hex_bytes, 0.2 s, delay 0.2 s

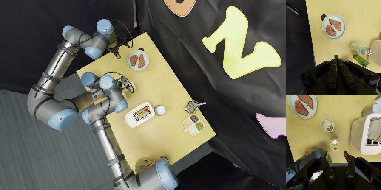R -179 901 157, 0 100 1, 52 1 -86, 60. L -189 860 423, 0 100 -1, 50 -1 -86, 0. Camera 1158, 0 99 15, 100 0 0

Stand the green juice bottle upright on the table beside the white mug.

8027F68CF80080080051F800800800800800800FFF
